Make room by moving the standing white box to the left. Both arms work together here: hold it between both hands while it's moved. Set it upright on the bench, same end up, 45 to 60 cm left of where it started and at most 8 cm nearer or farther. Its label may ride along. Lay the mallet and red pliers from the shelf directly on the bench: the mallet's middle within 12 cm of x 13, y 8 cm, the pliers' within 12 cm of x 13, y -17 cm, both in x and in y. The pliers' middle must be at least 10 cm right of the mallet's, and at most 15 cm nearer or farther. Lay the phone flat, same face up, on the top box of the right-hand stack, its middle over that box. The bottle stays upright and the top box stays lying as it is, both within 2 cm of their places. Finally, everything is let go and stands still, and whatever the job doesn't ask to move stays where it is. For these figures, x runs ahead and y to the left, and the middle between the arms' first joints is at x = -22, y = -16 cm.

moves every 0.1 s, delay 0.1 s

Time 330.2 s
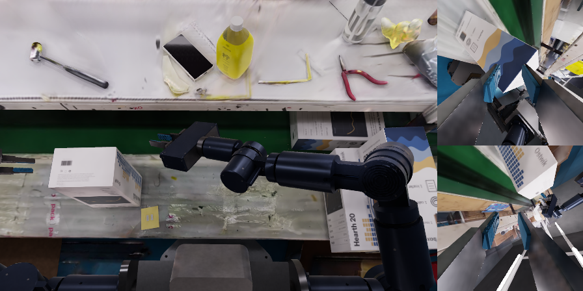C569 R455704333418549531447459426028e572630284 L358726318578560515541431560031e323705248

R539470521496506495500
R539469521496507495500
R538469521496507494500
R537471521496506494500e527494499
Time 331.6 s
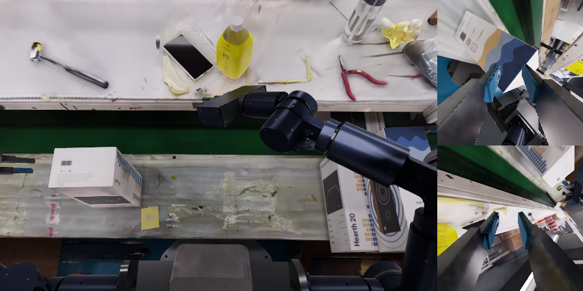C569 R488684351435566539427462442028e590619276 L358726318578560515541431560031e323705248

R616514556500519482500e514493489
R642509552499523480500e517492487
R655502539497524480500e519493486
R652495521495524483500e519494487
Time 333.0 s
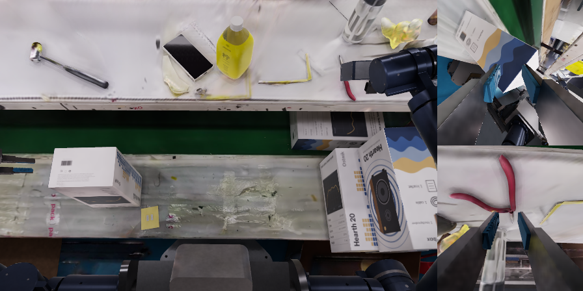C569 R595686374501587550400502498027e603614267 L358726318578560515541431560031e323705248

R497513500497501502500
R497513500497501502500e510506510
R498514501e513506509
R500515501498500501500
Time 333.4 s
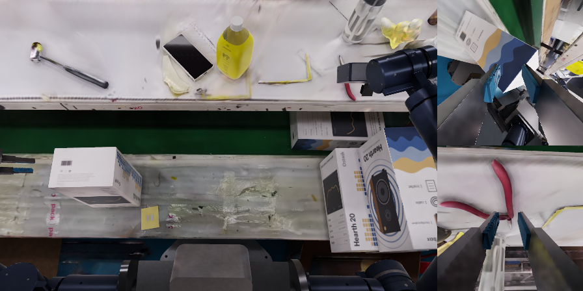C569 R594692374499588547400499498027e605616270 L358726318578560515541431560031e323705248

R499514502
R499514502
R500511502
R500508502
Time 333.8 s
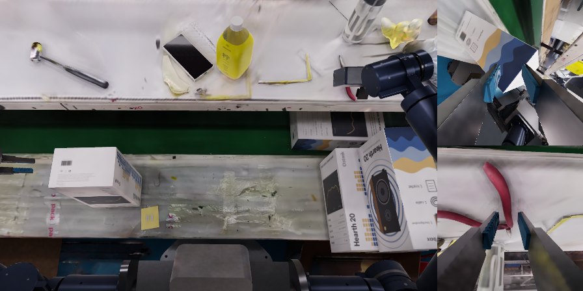C569 R593698375498589546400498498027e606617272 L358726318578560515541431560031e323705248

R500504501500500500472
R500501500500500500472
R500500500500500500487
R500500500500500500487
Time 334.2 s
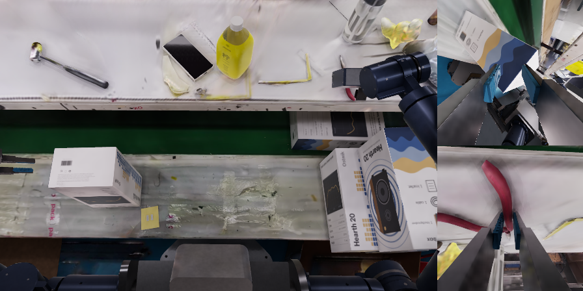C569 R593699375498589545400498498013e606617272 L358726318578560515541431560031e323705248

R500500500500500500487
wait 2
R500485498
R500469495
R500464482
R500467468
R500465463
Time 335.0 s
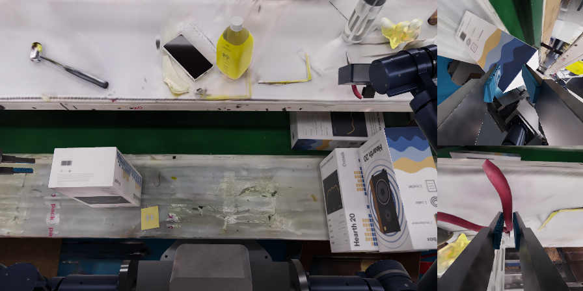C569 R594688369498589545400499498013e607615267 L358726318578560515541431560031e323705248

R500465461e512487463
R500480478e510494479
R501494496
hold
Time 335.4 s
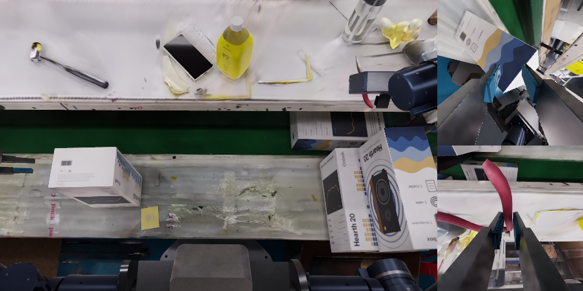C569 R593677358498589545400498498013e610610255 L358726318578560515541431560031e323705248

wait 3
R491502494499498499490e498499497
R468508478497490498490e496496492
R443515457495481496490e493494485
R431521437493474493490e490492479
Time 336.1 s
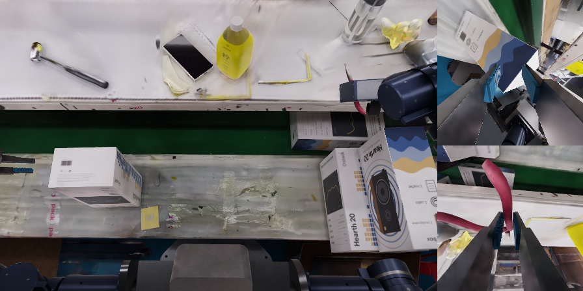C569 R584680351495591542401500488013e609609253 L358726318578560515541431560031e323705248

R433526423492470490490e488492477
R444529417493471488490e488493476
R459528421494473487490e490494477
R477525436495479489490e492496483
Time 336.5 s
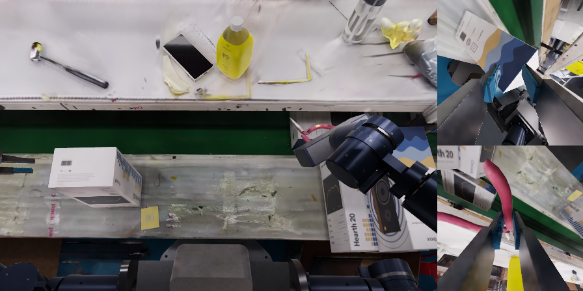C569 R558691318494596529415511448013e605606244 L358726318578560515541431560031e323705248

R489515461497487493490e495498488
R496505486499495497490e498499495
R499501497
hold
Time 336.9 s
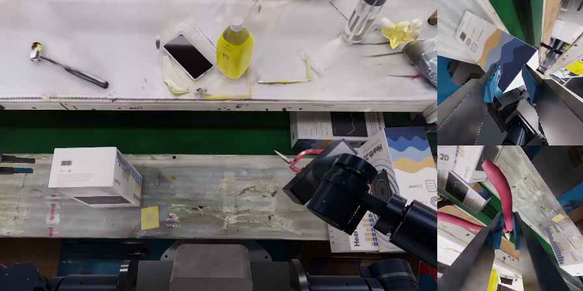C569 R553697304498597525426516434013e603605240 L358726318578560515541431560031e323705248

hold
hold
R498502503e500500503
R494509511500498501490e497501512
R490519520499495502490e493504524
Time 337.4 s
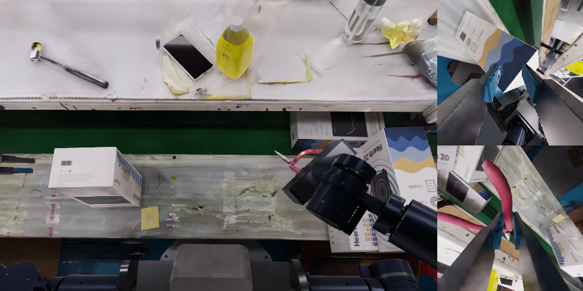C569 R552698305498597525427516434013e602605242 L358726318578560515541431560031e323705248

R485530529498493502490e488507537
R480541535497492503490e484512548
R477552537497490503490e482518555
R475563536498488503490e480526559
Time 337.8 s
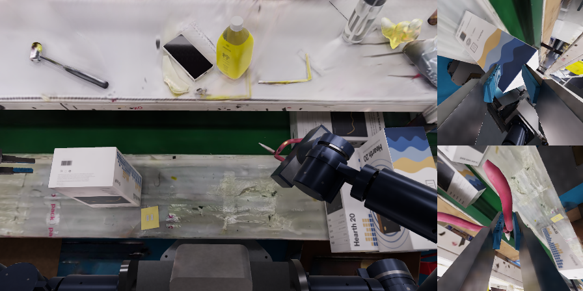C569 R545712318492597522434511425013e597610258 L358726318578560515541431560031e323705248

R472572532498486504490e478534560
R469579525498485505490e477542559
R467584516498484505490e476549557
R465586505498482506490e476555551
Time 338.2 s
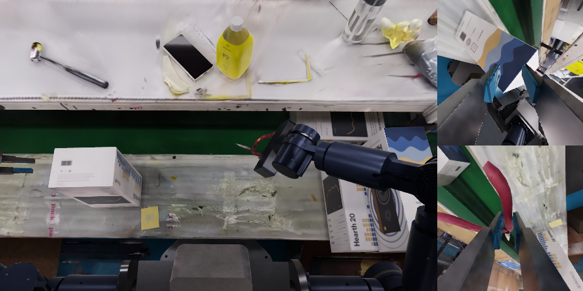C569 R532743331481597517452506413013e588625282 L358726318578560515541431560031e323705248

R464585494498482507490e477559544
R463581484499483507490e478560536
R464574475499484508490e479559527
R465564469499484508490e481555520
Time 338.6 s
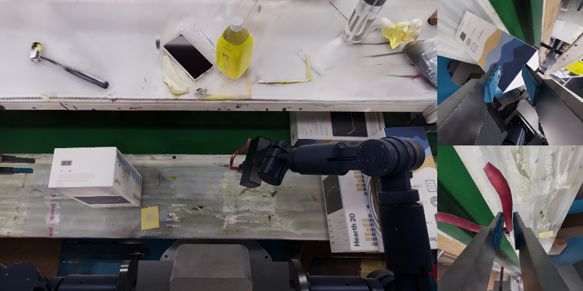C569 R517777328468594509476501403013e578649299 L358726318578560515541431560031e323705248

R469552469499487508490e484548513
R473541470499489507490e487540508
R480529476499493506490e490529504
R489516484500496504490e495517502
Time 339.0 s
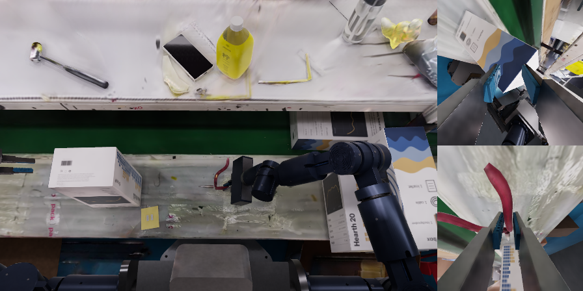C569 R504798316457590501495499400013e572667305 L358726318578560515541431560031e323705248

R496505494e498505500
hold
hold
hold
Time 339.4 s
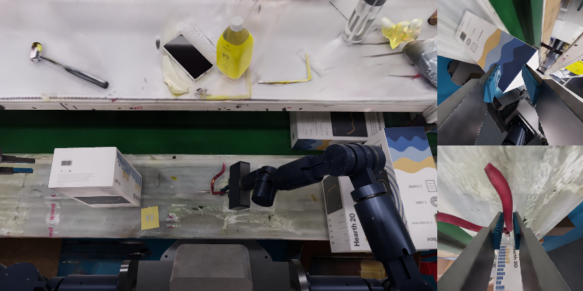C569 R502800314454589500497498400013e570671305 L358726318578560515541431560031e323705248

hold
R500505500
R500510500
R500511499
R500511499
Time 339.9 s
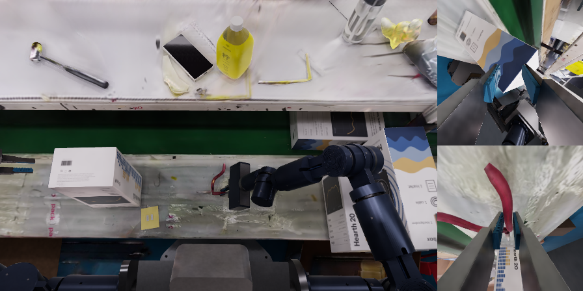C569 R502803314454589500496498400013e570673305 L358726318578560515541431560031e323705248

R500512500
R500511500
R500511499
R500511499
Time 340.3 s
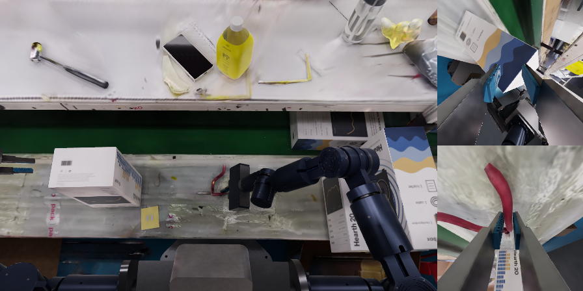C569 R502808314454589500496498400013e569677306 L358726318578560515541431560031e323705248

R500510499
R500509499
R500505500500499500515
R500501500500499500515
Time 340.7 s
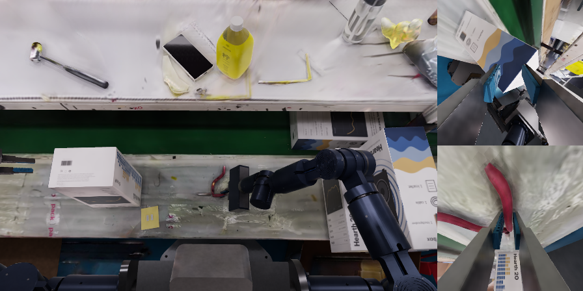C569 R502811313454589500497498400016e569680306 L358726318578560515541431560031e323705248

R500500500500500500508
hold
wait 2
R500484500
R501468500
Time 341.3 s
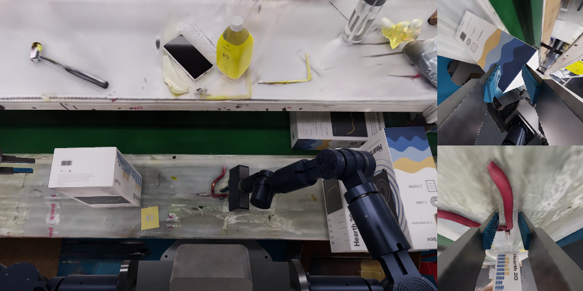C569 R502810313454589500498498400028e570679306 L358726318578560515541431560031e323705248

R505457502
R509453503
R512451503
R514449502
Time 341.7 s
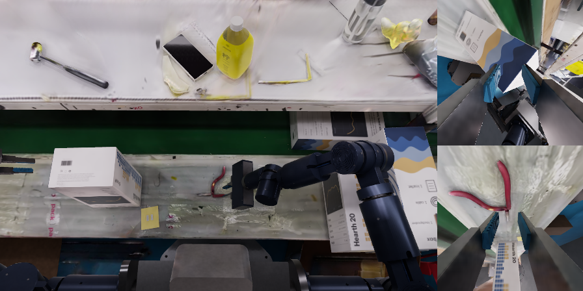C569 R505793313454589500498498400028e575664305 L358726318578560515541431560031e323705248

R514449502500501500540
R514449502500500500540
R513449502500500500540
R514448502500501500525
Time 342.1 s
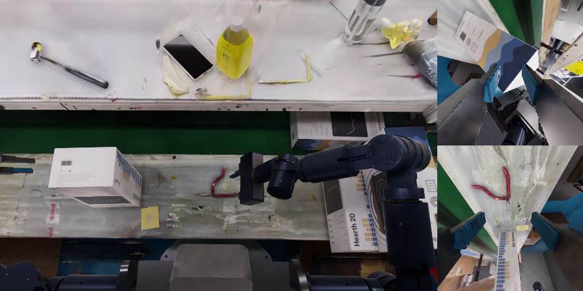C569 R511771313455589499497498400074e588648301 L358726318578560515541431560031e323705248

R514449502500500500510
R513449501
R513450501
R514449501
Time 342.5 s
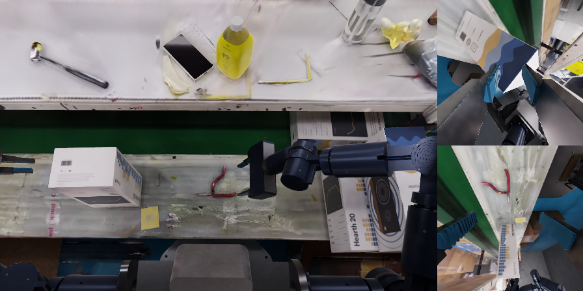C569 R517749314455589499497497400091e602637295 L358726318578560515541431560031e323705248

R514450501
R513450500
R508471500
R502492501
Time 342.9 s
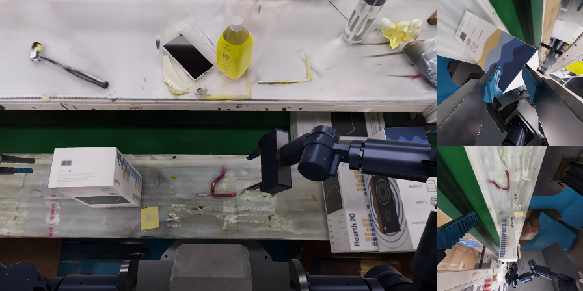C569 R522729314455589499497498400091e613630288 L358726318578560515541431560031e323705248

Re497497497
Re497497497
hold
hold
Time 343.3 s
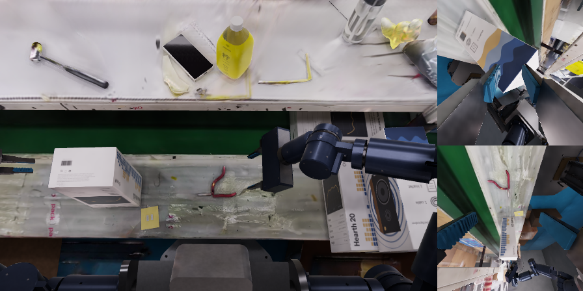C569 R522728314455589499497498400091e613629287 L358726318578560515541431560031e323705248

hold
hold
L504485507499497503500
L507470514499495506500
L512468525499492510500
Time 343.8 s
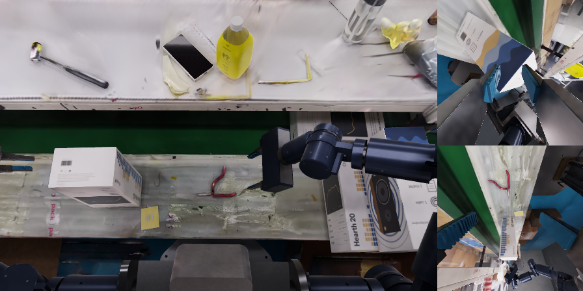C569 R522728314455589499497497400091e613629287 L359722320576563517541434562031e323704251

L516472533498489513500
L518472535499488515500
L518472535499488515500
L518473535499489514500
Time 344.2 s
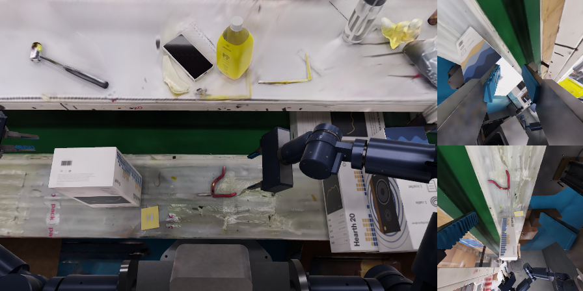C569 R522728314455589499497497400091e613629287 L366710333559577525542445572031e326695263

L518473534499489514500
L518473534498488514500
L519473534498488514500
L518472534498488515500
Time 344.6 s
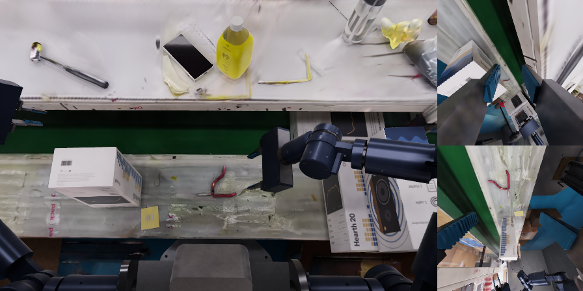C569 R522728314455589499497497400091e613629287 L374699348536588531538456581031e336681279

L518471534498488515500
L519471534498488515500
L519472534498488514500
L512483519499494508500
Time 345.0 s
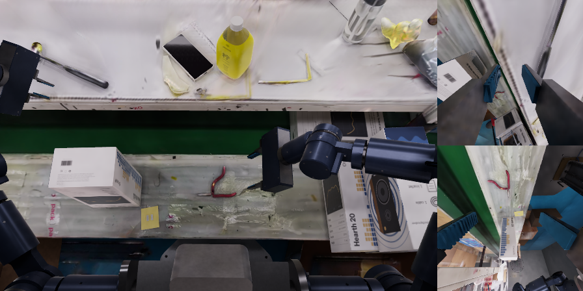C569 R522728314455589499497497400091e613629287 L381688363510594531531467589031e353663291

L504494505
hold
hold
hold
